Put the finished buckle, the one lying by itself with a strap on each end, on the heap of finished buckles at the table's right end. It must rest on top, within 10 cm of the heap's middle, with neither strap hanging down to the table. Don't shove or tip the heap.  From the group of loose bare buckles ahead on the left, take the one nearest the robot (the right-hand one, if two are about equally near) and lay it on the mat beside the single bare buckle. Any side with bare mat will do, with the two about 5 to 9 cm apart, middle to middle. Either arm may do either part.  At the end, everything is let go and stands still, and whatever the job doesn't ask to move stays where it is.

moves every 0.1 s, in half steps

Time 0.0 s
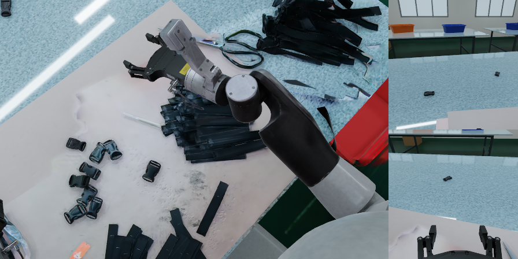C571 R471711364420528553556502583070e583706277 L396709282441528576579498562069e492704180

R519502490500492494500
R537504481502484487500
R560508479503480480500
R568510473503476477500
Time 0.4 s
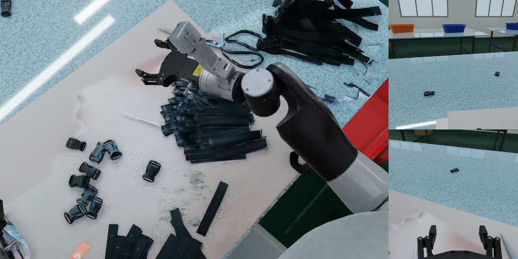C571 R478712359417535543545497589070e591704279 L396709282441528576579498562069e492704180

R554508481503482483500
R556508480503482483500
R561508471503478480500
R555508483505484482500
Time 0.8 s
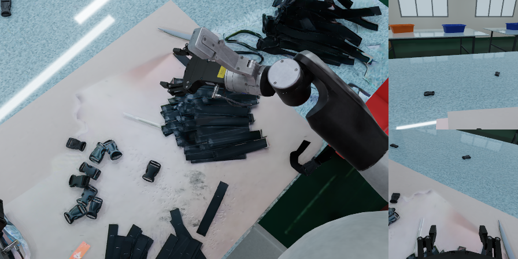C571 R489713355417544533532491594070e605699284 L396709282441528576579498562069e492704180

R554510478503482483500
R561510471503476480500
R554508481505482482500
R554508478503482483500
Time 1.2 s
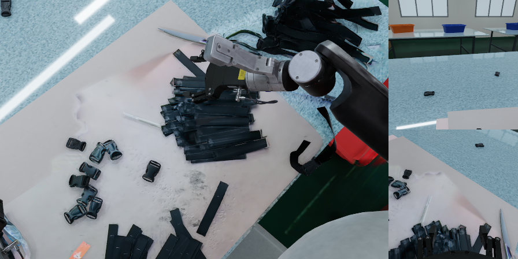C571 R499715350418554522517486598070e616692288 L396709282441528576579498562069e492704180

R561510469500478480500
R554510478503482483500
R554510476503480483500
R563512467503476480500
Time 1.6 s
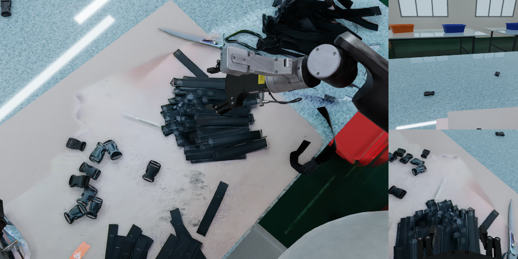C571 R510716344423563510500484599070e625684291 L396709282441528576579498562069e492704180

R554510476505482482500
R554512473502482482500
R561512466503478480500
R556512474503480483500
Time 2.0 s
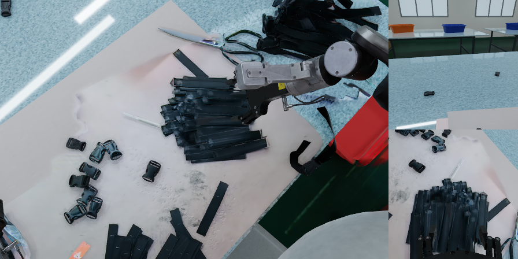C571 R521718338431572501484483597070e632675292 L396709282441528576579498562069e492704180

R554514470502480482500
R561516469503478480500
R554514470503480483500
R556514469502482482500
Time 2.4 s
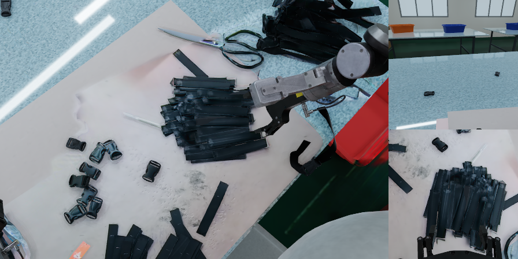C571 R532721332440580494469484594070e637668291 L396709282441528576579498562069e492704180

R562514463502478482500
R556514469500480483500e525450500
R557516467502482482500e524444502
R563518462503478480500
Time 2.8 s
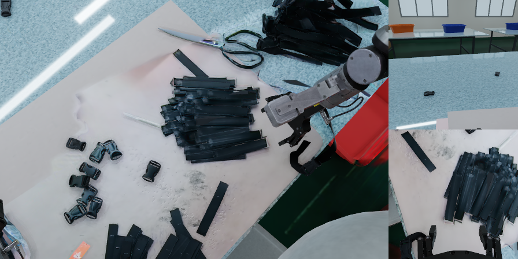C571 R544723325452587487454487588070e642659291 L396709282441528576579498562069e492704180

R560518462502480482500
R557516464500480483500
R559516463500480483500e516446499
R554514467500482483500e516442502
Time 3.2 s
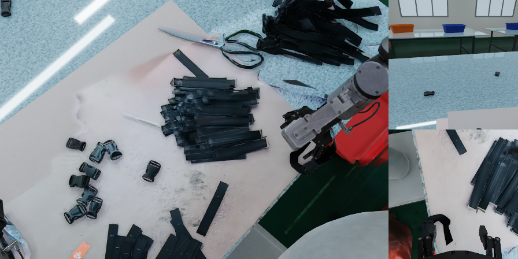C571 R555726318464592482441492580070e645652289 L396709282441528576579498562069e492704180

R537512475499488487500
R529510481500490492500
R529508481503490492500
R529506481500490492500
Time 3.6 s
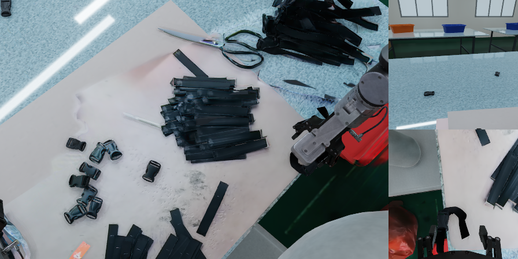C571 R561728314472594481434496575070e646647288 L396709282441528576579498562069e492704180

R523506483499492493500e504482499
R517504489500494494500e503484500
R514504489501494496500
R513504490501494496500
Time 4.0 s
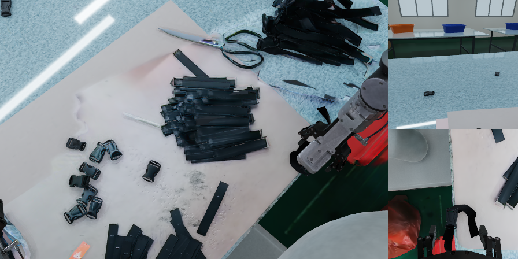C571 R564729312476595480431498573070e646645288 L396709282441528576579498562069e492704180

R514504492
R514502492499496496500
R513502493
R504502496
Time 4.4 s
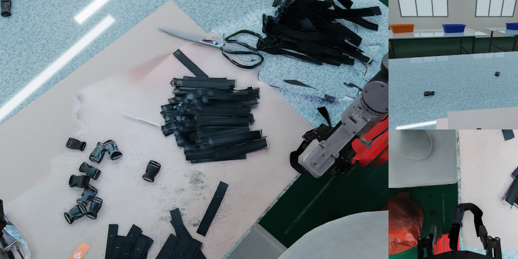C571 R567730311479595479430500571070e647644287 L396709282441528576579498562069e492704180

R503500497
hold
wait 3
R499506499503500500469
R497512497506502500469
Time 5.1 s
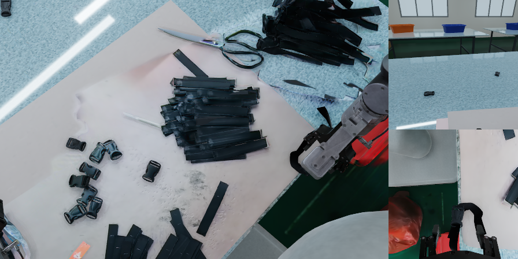C571 R567730311479596481430499571053e647644287 L396709282441528576579498562069e492704180

R497514494504504499479
R497514494503504500495
R496514496503504500500
R497514494504504499500
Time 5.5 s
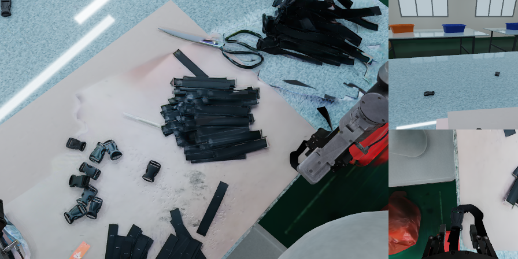C571 R566733311479596485432497573040e647644286 L396709282441528576579498562069e492704180

R497514494e500516492
R497514494503502500500e500518489
R494512500504504501500
R496514499
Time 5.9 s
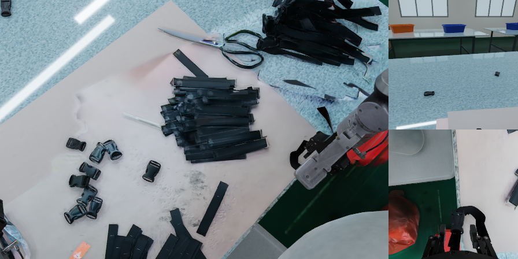C571 R566736310479597487433495574040e647646285 L396709282441528576579498562069e492704180

R497516497503504500500
R497514500
R497512497503502500500
R499514501e499514493
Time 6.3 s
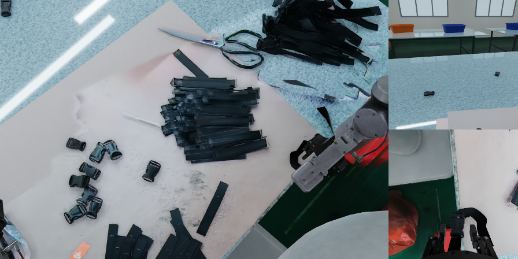C571 R565739310479597490434493575040e647647285 L396709282441528576579498562069e492704180

R499516499503502500500e497518491
R497514500
R497512500
R499514501503504500500
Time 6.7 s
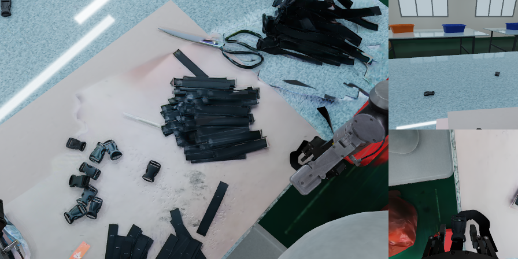C571 R565741310478597492435492576040e647649284 L396709282441528576579498562069e492704180

R499516501
R499514499
R500508500
Re500510494
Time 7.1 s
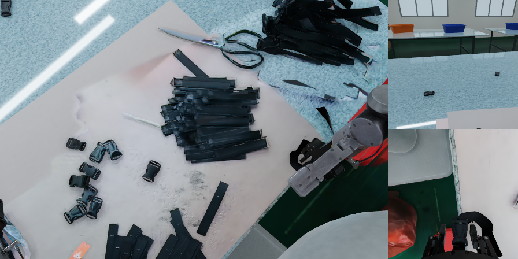C571 R565744310479597493436492576040e647649284 L396709282441528576579498562069e492704180

Re499510493
hold
hold
hold
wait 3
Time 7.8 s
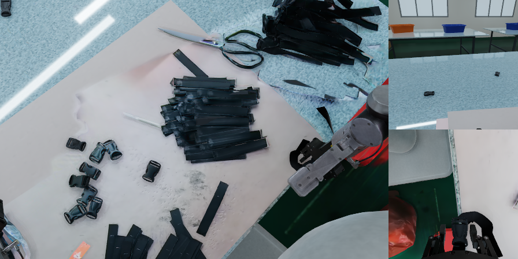C571 R565744310478597493436491576040e647650283 L396709282441528576579498562069e492704180

R500500500500500500461
R500500500500500500461
R500500500500500500473
R500500500500500500475
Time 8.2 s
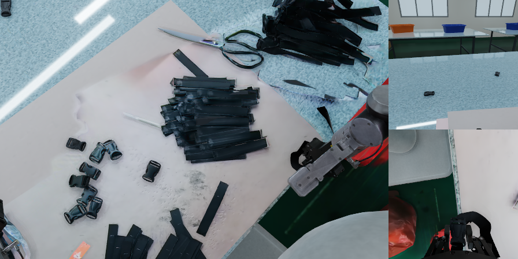C571 R565744310478597493436491576026e647650283 L396709282441528576579498562069e492704180

R500500500500500500475
R500500500500500500475
R500478514500502500490
R498456530501504499490
R496440559504508501490
R496434579504512501490
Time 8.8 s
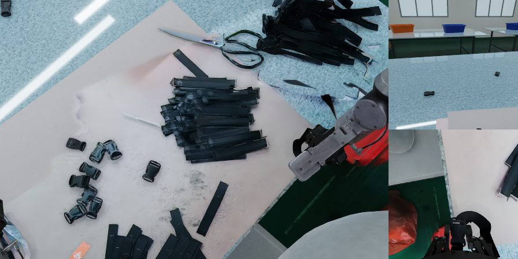C571 R565735317479597493439492579026e646650284 L396709282441528576579498562069e492704180

R496452588504512501490
R494472583504510501490e491482551
R496482576504510501490e490472554
R501486576504508499490
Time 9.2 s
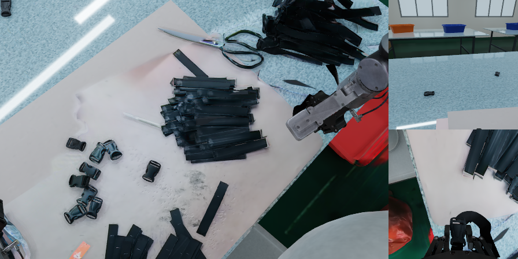C571 R565729332477597497446490583026e644649292 L396709282441528576579498562069e492704180

R500486575503510500490
R496484576503510500490
R494488575503510500490e482478551
R494490578503508500490e481472552
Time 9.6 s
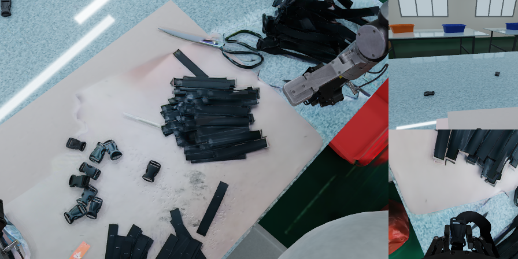C571 R564727347476597499452489587026e641647300 L396709282441528576579498562069e492704180

R500494575501508499490
R497496575503508500490
R494498578503508500490
R494500575501508501490
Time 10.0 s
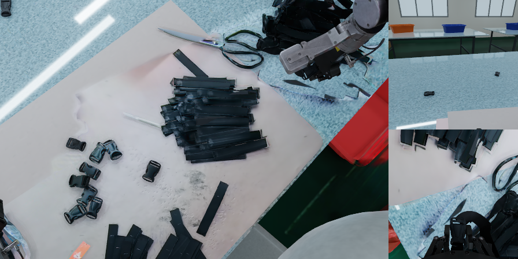C571 R564727362476597501458488590026e637643309 L396709282441528576579498562069e492704180

R494502575503508500490
R496504573503508500490
R494504569503506500490
R496502545
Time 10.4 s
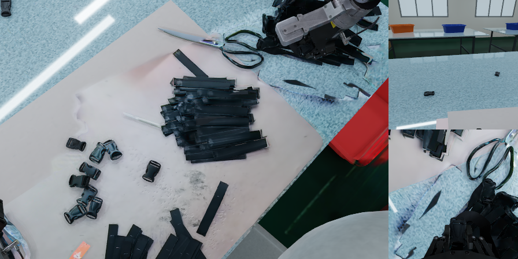C571 R564728375476597504463487592026e631639317 L396709282441528576579498562069e492704180

R498502535501502499490
R497504534500504500490
R496502537
R498502530501502499490
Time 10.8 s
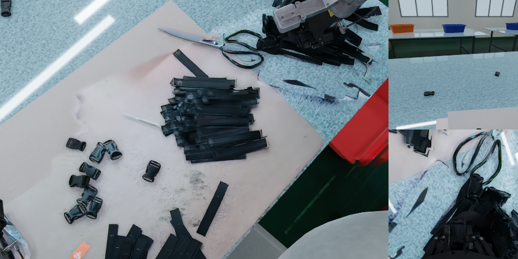C571 R563728382475597505465487593026e627637321 L396709282441528576579498562069e492704180

R500502523
R498504516500502500490
R498502516
R498502516
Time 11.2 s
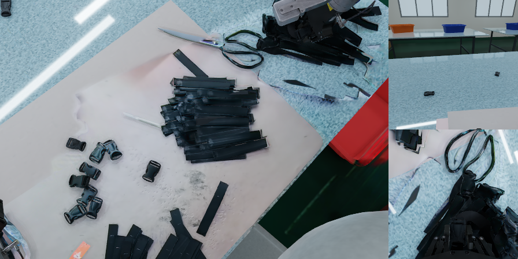C571 R563729385475597505467487593026e624635323 L396709282441528576579498562069e492704180

R498502516
R498504513501502499490
R498502507
hold
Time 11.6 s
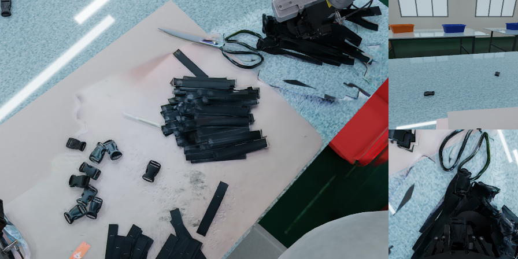C571 R563729387476597506467486594026e623634324 L396709282441528576579498562069e492704180

hold
hold
R499504504
R500508508500498500490
R501508507
